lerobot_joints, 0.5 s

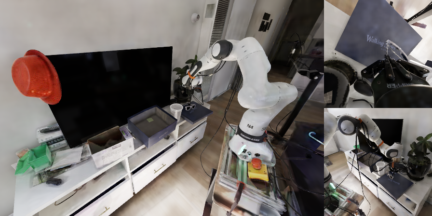R joints -46 48 4 -96 -7 138 -50, 462 -432 98, -11 7 -99, -21 97 9, 2. Camera 147 682 742, 42 -74 -53, -86 -51 3
{"j1.pos": -46.4, "j2.pos": 48.0, "j3.pos": 4.4, "j4.pos": -95.8, "j5.pos": -6.6, "j6.pos": 138.1, "j7.pos": -50.5, "grip.pos": 3}

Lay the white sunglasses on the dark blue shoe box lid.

{"j1.pos": -45.7, "j2.pos": 52.7, "j3.pos": 3.4, "j4.pos": -92.2, "j5.pos": -7.6, "j6.pos": 141.3, "j7.pos": -50.1, "grip.pos": 0}
